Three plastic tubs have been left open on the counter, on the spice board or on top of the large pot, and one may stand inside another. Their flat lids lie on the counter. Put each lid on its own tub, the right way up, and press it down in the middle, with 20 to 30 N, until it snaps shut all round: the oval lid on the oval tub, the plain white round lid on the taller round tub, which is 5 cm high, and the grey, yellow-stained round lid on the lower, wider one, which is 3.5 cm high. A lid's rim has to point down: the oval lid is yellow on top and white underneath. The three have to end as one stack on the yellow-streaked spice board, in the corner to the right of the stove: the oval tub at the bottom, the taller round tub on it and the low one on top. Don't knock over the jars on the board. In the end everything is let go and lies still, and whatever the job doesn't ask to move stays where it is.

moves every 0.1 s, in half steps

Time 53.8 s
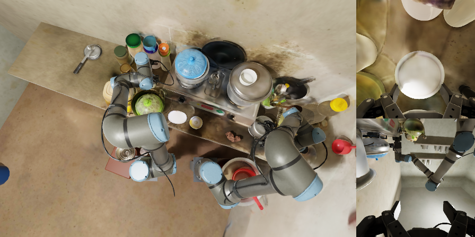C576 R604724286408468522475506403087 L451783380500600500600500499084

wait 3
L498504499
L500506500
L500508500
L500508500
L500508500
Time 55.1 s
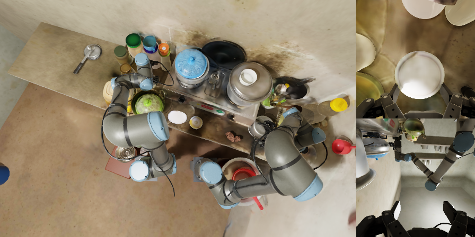C576 R604724286408468522475506403087 L451785380500600500600500499084

L500506500
L500506500
L500508500
L500508500
L500504500
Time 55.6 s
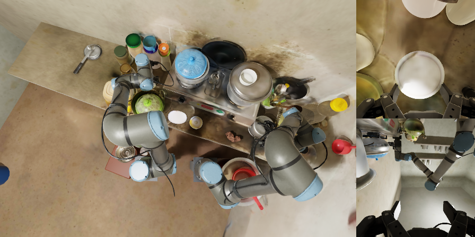C576 R604724286408468522475506403087 L451786380500600500600500499084

L500504500
L500506500
L500508500
L500506500
hold
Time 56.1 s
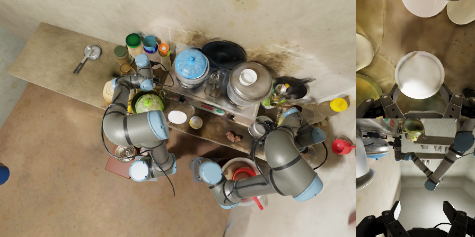C576 R604724286408468522475506403087 L451787380500600500600500499084

L500504500
L500506500
L500508500
L500506500
L500506500
L500506500
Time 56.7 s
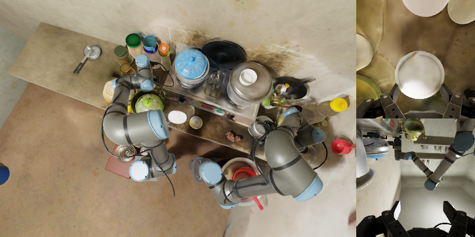C576 R604724286408468522475506403087 L451788380500600500600500499084

L500500500
L500500500
L501498498
L500496500
L501494498
L501492498
L500492500
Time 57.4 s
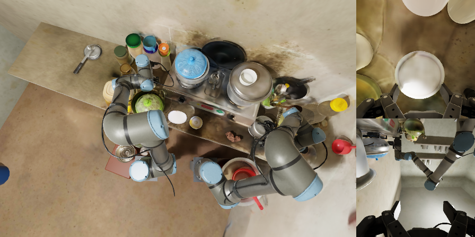C576 R604724286408468522475506403087 L451788380500600500600500499084

L500494500
L499494502
L499494502
L499496502502500501514
L499496502
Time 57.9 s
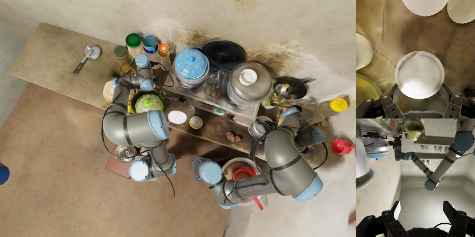C576 R604724286408468522475506403087 L451787380500600500600500499086

L499496502
hold
L501496496
L501494496
L499488496
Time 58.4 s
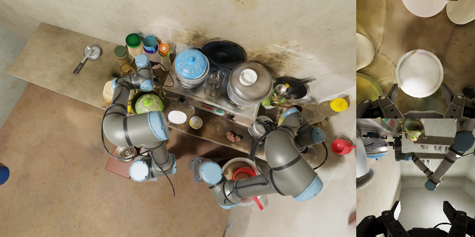C576 R604724286408468522475506403087 L451786380500600501600500499088

L501484496
L501474498504500499500
L499466502511500500500
L499466502520500499500
L499470502526500499500
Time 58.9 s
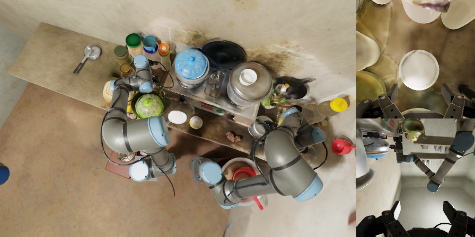C576 R604724286408468522475506403087 L451781380500600506600500499088

L502474513530500500460
L501474526532500501460
L500476534532500501460
L500476534532500499460
L499484521520500499460
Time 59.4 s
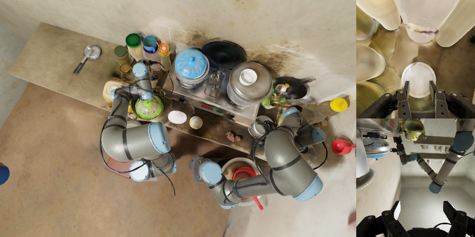C576 R604724286408468522475506403087 L451775385500595531600500499045

L499494508509500499460
L500500500500500500471
L500500500500500500485
hold
hold
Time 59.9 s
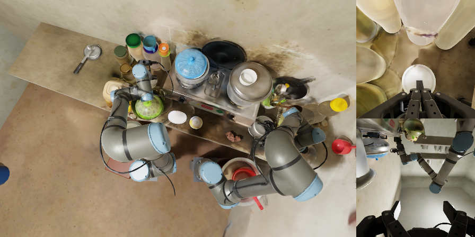C576 R604724286408468522475506403087 L451774386501594534600500499000

hold
L499514508
L500540519
L500554523
L501536515
L501512504
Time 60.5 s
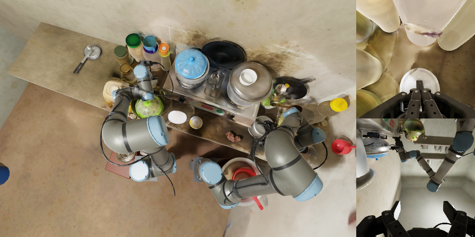C576 R604724286408468522475506403087 L450781389501594535600500499000

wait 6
L500504500
L500506500
L500508500
L500506500
L500506500
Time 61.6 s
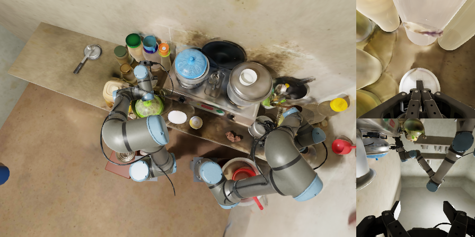C576 R604724286408468522475506403087 L451782389501594534600500499000

L500506500
L500506500
L500506500
L500506500
L500506500
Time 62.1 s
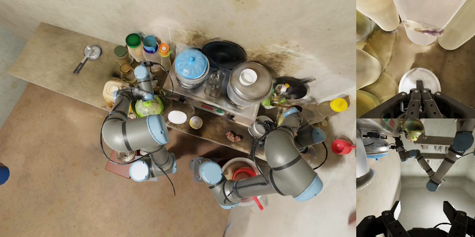C576 R604724286408468522475506403087 L451783389501594535600500499000

L500504500
L500504500
L501504498
L501504498
L501506498
L501506498
L501506498
L501506498
L501506498
L501506498
L501506498
L501506498
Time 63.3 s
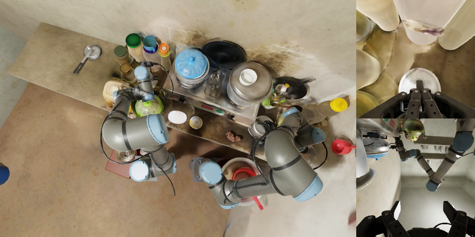C576 R604724286408468522475506403087 L451783389500594535600500499000

L501506498
L501506498
hold
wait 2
L500502500
hold
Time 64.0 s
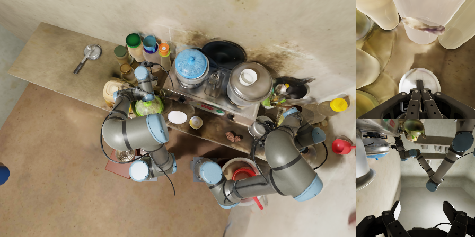C576 R604724286408468522475506403087 L451784389501594534600500499000

hold
hold
hold
L501502498
hold
hold
L501504498
L501504498
L499504497
L499504497
L499504497
L501504498
L501506498
L499506497
L500500500
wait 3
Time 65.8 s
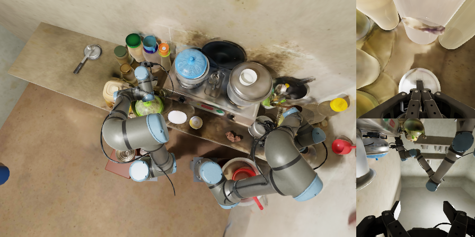C576 R604724286408468522475506403087 L451784389501594535600500499000

hold
L500486500
L500472500
L503448491500492500516
L508434484499486497516
L521426459496472494540
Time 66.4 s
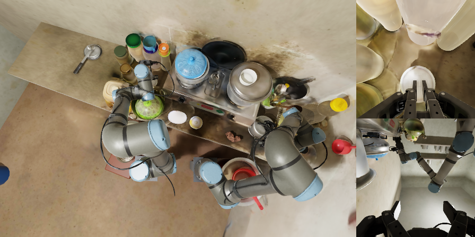C576 R604724286408468522475506403087 L452776387500594533600499505016

L532426441494464494537
L538428424494456494540
L539432423492456493540
L539434421492456493540
L541434421492458493534
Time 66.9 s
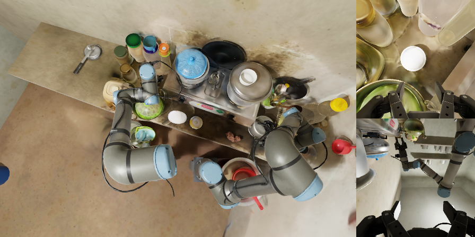C576 R604724286408468522475506403087 L460762371495596527593495535066

L539436421492458493522
L539438421490458492510
L532446435494464494500
L527454450495470496500
L514474473499484497500
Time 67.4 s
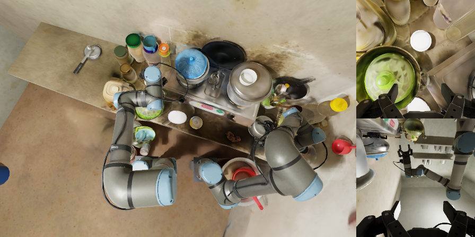C576 R604724286408468522475506403087 L468750355494598519578493562088

L506488489498494499500
hold
hold
hold
hold
L516510491501498498500
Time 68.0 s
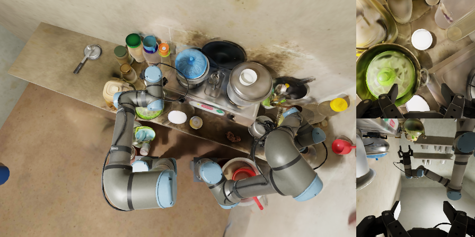C576 R604724286408468522475506403087 L469748354493598518576494564088

L557540461499492497500
L606580417497486497500
L635606381495482496500
L631612360495480496500
L603596367497482497500
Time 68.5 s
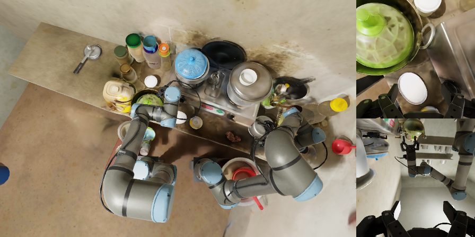C576 R604724286408468522475506403087 L490766335494599514569493572088

L565564402498488499500
L527528455
L506506489
hold
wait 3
L504504499500496500500
